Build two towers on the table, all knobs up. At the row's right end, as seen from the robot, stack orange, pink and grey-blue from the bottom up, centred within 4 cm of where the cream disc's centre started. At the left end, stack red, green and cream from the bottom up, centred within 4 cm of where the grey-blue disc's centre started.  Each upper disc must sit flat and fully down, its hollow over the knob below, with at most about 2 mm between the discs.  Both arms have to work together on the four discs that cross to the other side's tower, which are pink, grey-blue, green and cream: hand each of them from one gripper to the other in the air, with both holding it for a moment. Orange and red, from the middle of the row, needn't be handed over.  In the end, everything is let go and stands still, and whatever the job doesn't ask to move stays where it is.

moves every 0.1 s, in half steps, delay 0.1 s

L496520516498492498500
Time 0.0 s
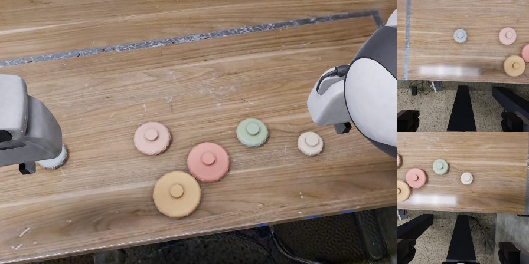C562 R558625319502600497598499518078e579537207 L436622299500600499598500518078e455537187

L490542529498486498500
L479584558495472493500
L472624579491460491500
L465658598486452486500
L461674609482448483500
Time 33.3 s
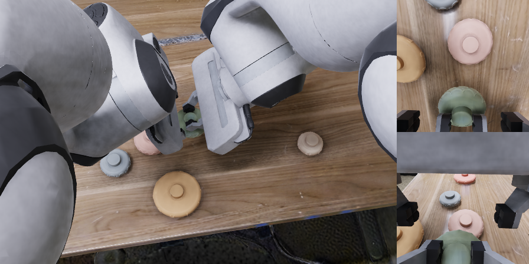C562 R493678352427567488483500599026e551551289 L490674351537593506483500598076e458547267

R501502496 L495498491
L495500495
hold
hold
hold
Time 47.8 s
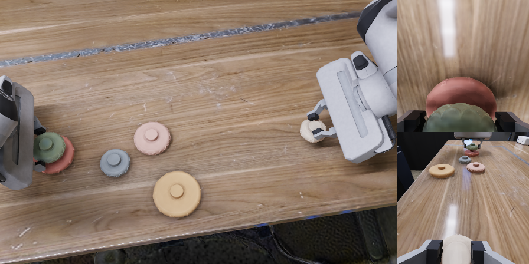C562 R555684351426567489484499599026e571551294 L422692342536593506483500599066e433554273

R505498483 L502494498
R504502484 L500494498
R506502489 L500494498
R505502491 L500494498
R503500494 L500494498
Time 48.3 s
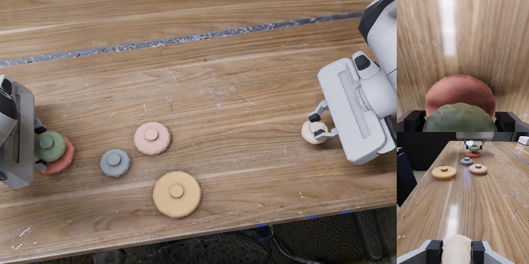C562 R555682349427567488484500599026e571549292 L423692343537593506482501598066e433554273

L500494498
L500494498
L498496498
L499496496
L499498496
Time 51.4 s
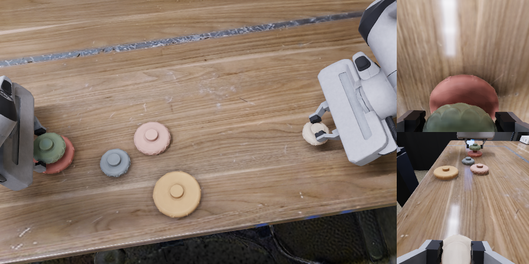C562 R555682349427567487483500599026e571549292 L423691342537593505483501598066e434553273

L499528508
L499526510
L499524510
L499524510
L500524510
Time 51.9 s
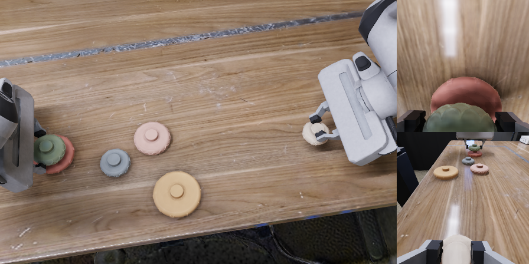C562 R555682349427567487483500599026e571549292 L423692341537593505482502598066e434553273

L502518512
L502518512
L502518512
L502518512
L502516512
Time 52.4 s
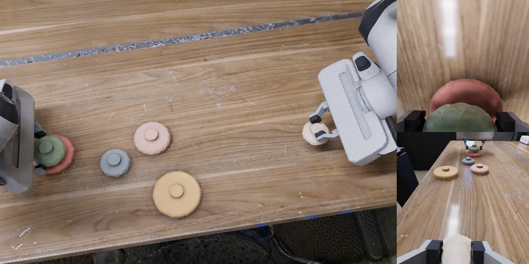C562 R555682349427567487483500599026e571549292 L423693341536593505483501599066e433554273

L502516512
L502516512
L502516512
L502516512
L502518512
L501506506
L502494502
L502484500
L504472499
L503480505
L502486512
L502486512
L502486512
L503488509
L503488507
L503490505
L504490503
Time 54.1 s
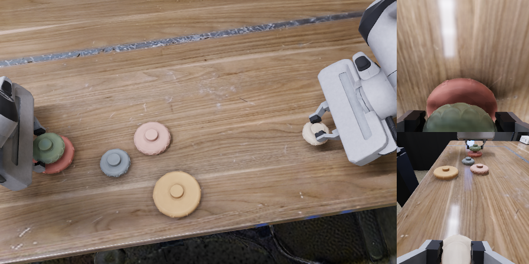C562 R555682349427567487483500599026e571549292 L422692342536593506483500599066e433554273

L504492501
L502494498
L502494498
L500494498
L500494498
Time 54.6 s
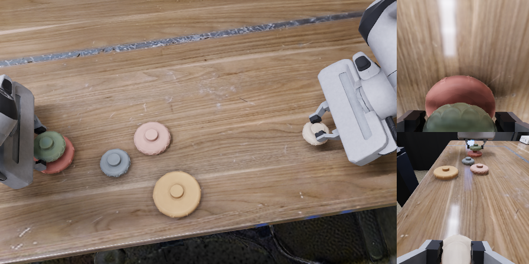C562 R555682349427567487483500599026e571549292 L423692343537593506482501598066e434554273

L500494498
L500494498
L500494498
L500496498
L501498496
L501500496
L501500496
L501500496
L500502498
L500504500
L500508502
L500514502
L500518500
L500522498
L500528498
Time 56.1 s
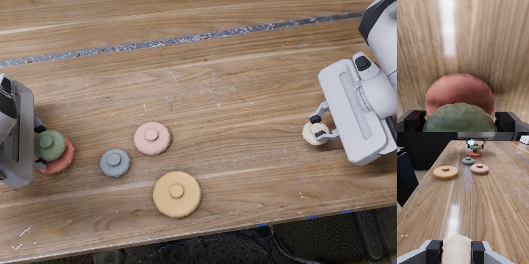C562 R555682349427567487483500599026e571549292 L423691343537593506482501598066e434554273

L500530500
L500530502
L497528504
L497526506
L497526508
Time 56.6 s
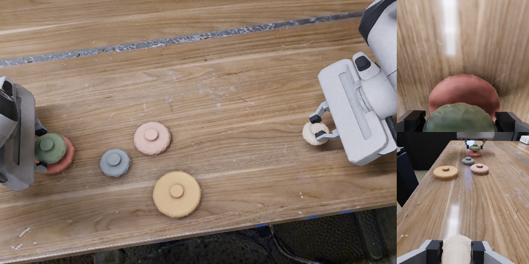C562 R555682349427567487483500599026e571549292 L423692342537593505482502598066e434554273

L497524508
L497524508
L497518508
L499514506
L499512504
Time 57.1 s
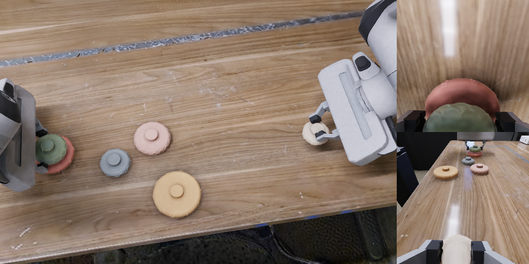C562 R555682349427567487483500599026e571549292 L423694342536593506482501598066e433555274

L499506506
L497500506
L497500506
L497500506
L497500506
L497500506
L497500506
L497500506
L497500506
L497500506
R476498500 L500496502502500500514
R450496498 L500494498502500500513
R399494497 L500494498502500500510
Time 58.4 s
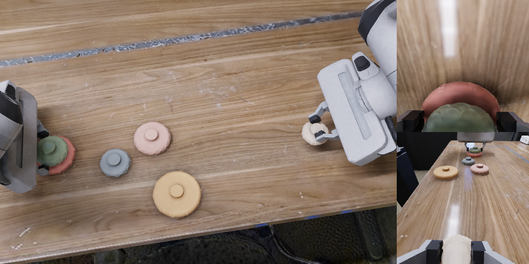C562 R554682349427567487482500598026e570549291 L423695342537593506483501598074e433556275

R359490495 L500492498
R328488490 L498466498
R314486484 L496442497
R313486480 L509422497
R319486481 L523404497
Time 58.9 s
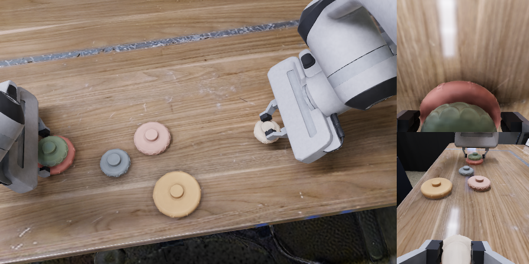C562 R527681349427567486480500598026e563548290 L424695342536593506483500599076e434555275

R341486484500506500500 L557406495
R358488493500506502500 L587418487
R393492500500508502500 L631432479
R420496506498508502500 L661440478
R456502508498508502500 L677442480
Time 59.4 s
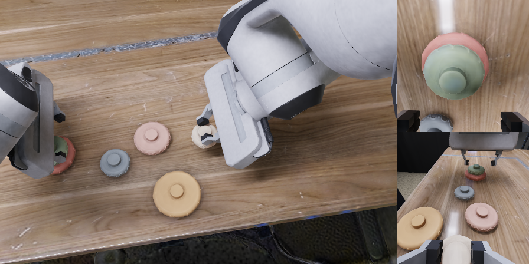C562 R499678345428568485479499598026e554548286 L437685346538592507484499599076e439550270

R478508509498508502500 L683442481
R488512510498508502500 L679440482
R493512509498508502500 L672440484
R491512509498508502500 L652444485
R491512507498508502500 L634446486
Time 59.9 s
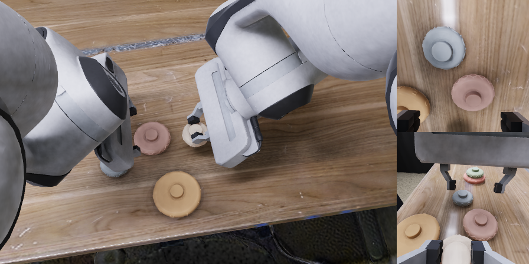C562 R496677345428568486480499598026e553548286 L473680346537593505485501599076e451547268

R493512507 L597452486
R493512505 L568458490
R495510503 L531462493
R498504502 L507466495
L495470495
